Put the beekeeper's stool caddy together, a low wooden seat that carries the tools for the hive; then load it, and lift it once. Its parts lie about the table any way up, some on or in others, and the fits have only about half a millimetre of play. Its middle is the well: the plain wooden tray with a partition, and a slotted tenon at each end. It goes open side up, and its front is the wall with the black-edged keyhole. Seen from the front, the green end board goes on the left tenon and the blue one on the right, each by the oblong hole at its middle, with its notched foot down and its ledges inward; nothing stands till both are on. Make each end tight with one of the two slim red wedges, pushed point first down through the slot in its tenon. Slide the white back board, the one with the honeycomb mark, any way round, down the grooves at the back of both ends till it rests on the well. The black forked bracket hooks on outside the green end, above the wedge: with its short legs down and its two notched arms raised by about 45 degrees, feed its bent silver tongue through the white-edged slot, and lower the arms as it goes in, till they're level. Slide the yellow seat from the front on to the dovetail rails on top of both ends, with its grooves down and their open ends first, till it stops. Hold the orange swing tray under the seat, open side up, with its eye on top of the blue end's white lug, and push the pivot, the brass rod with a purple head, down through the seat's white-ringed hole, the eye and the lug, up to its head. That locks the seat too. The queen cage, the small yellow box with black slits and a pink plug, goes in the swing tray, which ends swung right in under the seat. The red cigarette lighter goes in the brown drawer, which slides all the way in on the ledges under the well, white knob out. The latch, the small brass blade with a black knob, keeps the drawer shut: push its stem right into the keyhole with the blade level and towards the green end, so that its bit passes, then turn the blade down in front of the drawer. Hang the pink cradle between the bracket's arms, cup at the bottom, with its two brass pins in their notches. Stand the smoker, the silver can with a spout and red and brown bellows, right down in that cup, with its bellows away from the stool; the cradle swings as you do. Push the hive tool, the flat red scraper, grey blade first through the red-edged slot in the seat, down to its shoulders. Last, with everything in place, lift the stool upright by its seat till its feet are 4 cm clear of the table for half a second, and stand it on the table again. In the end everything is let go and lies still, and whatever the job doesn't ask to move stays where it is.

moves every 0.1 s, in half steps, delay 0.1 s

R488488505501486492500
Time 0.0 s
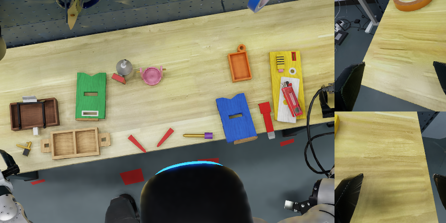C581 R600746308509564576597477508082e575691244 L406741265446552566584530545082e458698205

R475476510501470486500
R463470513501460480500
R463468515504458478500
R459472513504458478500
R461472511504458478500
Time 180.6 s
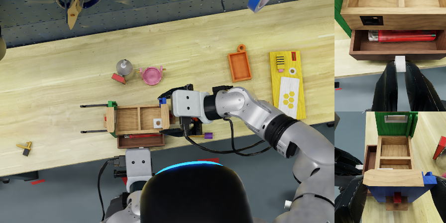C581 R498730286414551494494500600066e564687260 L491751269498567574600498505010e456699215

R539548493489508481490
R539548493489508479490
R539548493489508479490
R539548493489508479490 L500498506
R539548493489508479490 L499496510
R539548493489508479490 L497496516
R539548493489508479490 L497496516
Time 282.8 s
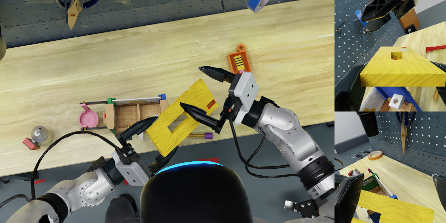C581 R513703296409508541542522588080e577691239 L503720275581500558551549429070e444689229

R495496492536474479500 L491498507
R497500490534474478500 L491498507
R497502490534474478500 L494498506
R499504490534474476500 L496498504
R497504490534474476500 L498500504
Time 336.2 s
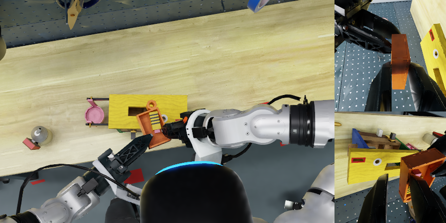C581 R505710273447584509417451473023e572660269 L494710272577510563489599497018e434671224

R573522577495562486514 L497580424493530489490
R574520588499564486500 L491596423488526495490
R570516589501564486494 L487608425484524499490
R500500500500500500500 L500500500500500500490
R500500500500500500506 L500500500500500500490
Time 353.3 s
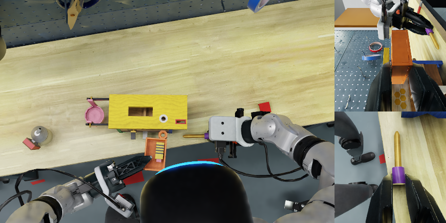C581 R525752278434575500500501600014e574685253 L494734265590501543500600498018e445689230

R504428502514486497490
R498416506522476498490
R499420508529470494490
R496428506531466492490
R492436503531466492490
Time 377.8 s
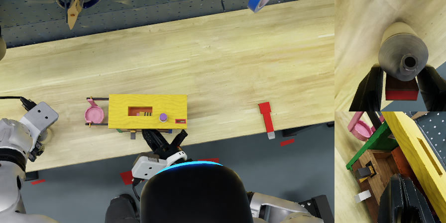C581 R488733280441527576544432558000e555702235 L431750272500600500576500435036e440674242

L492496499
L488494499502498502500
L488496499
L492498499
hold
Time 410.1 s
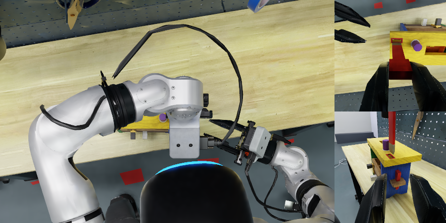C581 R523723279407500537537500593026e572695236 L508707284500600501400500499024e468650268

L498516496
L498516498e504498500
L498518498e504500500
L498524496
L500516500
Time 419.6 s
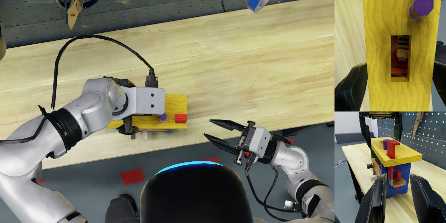C581 R523723279407500537537500593026e572695236 L486728286527596499500499400070e449664258

L498502500500500500460
L498502500500500500460
L500502500
L500500500
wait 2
L498494500
L496486502
L496474502
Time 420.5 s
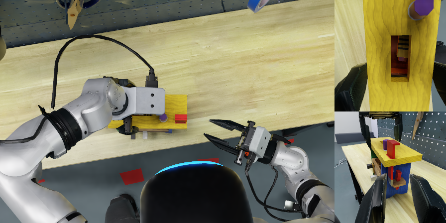C581 R523723279407500537537500593026e572695236 L486728286527596499500499400070e449664258

L498464504
L504454506
L508450507
L508448507
L508448507504500496490
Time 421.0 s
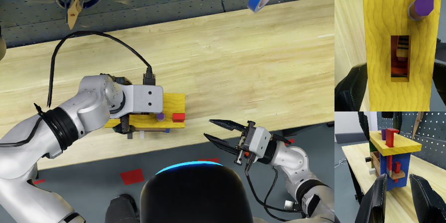C581 R523723279407500537537500593026e572695236 L485722285525597498500498400070e448660258

L508450507
L508450507
L508462507
L506474506
L506482506
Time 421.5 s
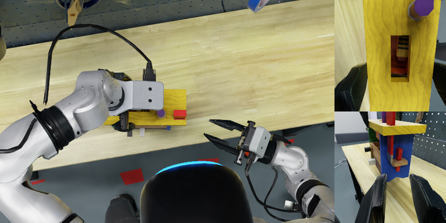C581 R523723279407500537537500593026e572695236 L485716286526597498500498400070e447657257

L503484508
L505484508
L505484508
L506486506
L502492502
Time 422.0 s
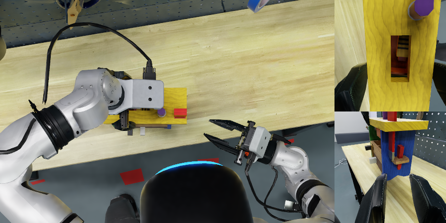C581 R523723279407500537537500593026e572695236 L486714286526596499500499400070e447656257

L500496500
hold
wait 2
L498516498
L496532496498498502490
L496544494
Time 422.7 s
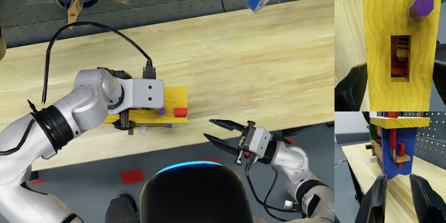C581 R523723279407500537537500593026e572695236 L486714286527596499500499400070e447656257

L496548496496500504490
L496544498
L498538498
L498532498
L498522498
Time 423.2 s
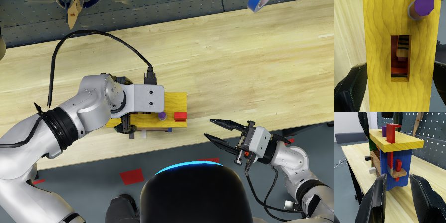C581 R523723279407500537537500593026e572695236 L486722285526596498501498400070e448660258

L500518498
L498520496
L498522496
L498520496
L498518496
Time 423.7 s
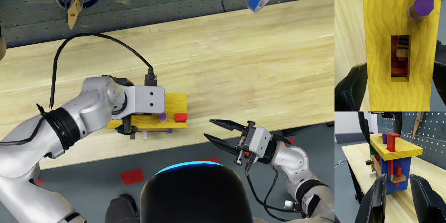C581 R523723279407500537537500593026e572695236 L486725285526596498501498400070e449662258

L498518496
L498518496
L498514496
L498510496
L498508496
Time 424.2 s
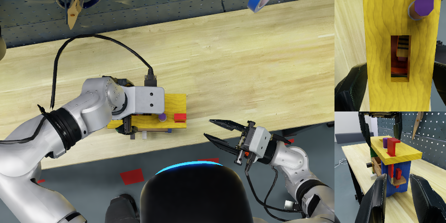C581 R523723279407500537537500593026e572695236 L486727286526596499501498400070e449663258

L498508494
L498508494
L498506496
L500504498
L500504498
hold
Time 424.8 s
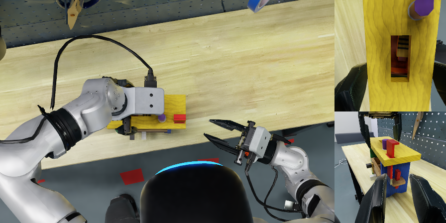C581 R523723279407500537537500593026e572695236 L486728285526597498501498400070e449663258

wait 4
L500502498498502500514
L500502498498502500513
L500500498498500500511
L496500500
L496500500
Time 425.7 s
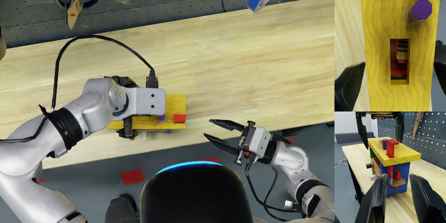C581 R523723279407500537537500593026e572695236 L486728285526596498499498400081e449663258

hold
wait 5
L490480499
L482460497500500502500
L468446494502492494500
L461444485503484484500
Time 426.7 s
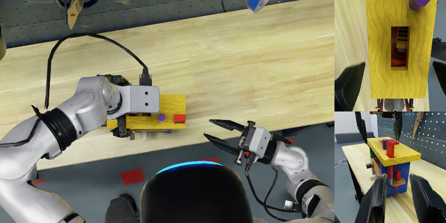C581 R523723279407500537537500593026e572695236 L483724285525597498502497400081e447661256

L451456480506474474500
L456468477506474468500
L477482486506484476500
L480482493508486478500
L481484491507486480500
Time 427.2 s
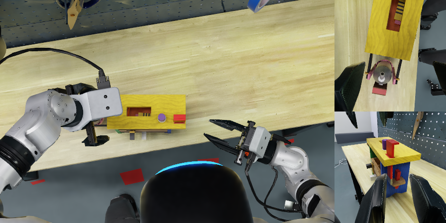C581 R523723279407500537537500593026e572695236 L472717281539592507521498402081e437656243

L469484488505482480500
L486488495505490486500
L490490497505492486500
L486492497503490488500
L482492495503490490500
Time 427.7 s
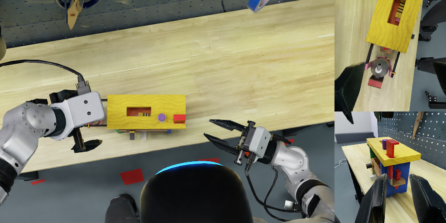C581 R523723279407500537537500593026e572695236 L467715279548587514530499405081e435654236

L486492497503492490500
L486494495503492490500
L486496495503492490500
L486496493503492492500
L490498495500494494500
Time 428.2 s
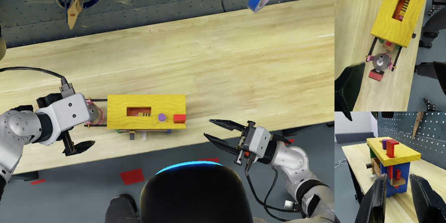C581 R523723279407500537537500593026e572695236 L464713278552583519536499407081e434653232

L494500496500496496500
hold
L498504496
L498504498
L498502498
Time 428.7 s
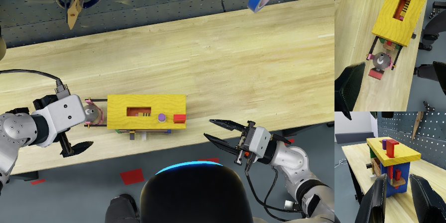C581 R523723279407500537537500593026e572695236 L463713278553582520537499407081e434652231

hold
hold
hold
hold
hold
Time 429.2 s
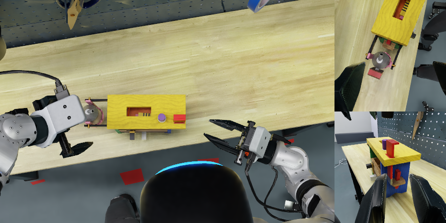C581 R523723279407500537537500593026e572695236 L463713278553582520538498408081e434653231

hold
hold
hold
hold
hold
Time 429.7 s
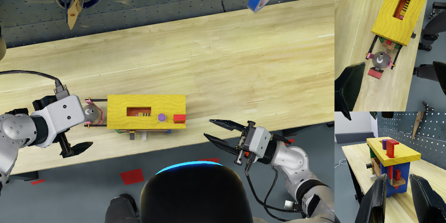C581 R523723279407500537537500593026e572695236 L463713278553582520538498408081e434653231

hold
hold
hold
hold
hold
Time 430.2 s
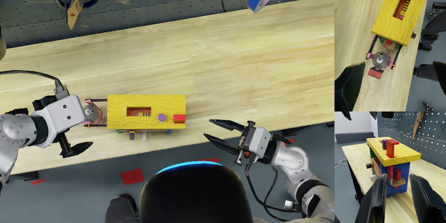C581 R523723279407500537537500593026e572695236 L463713278553582520538498408081e434652231

done
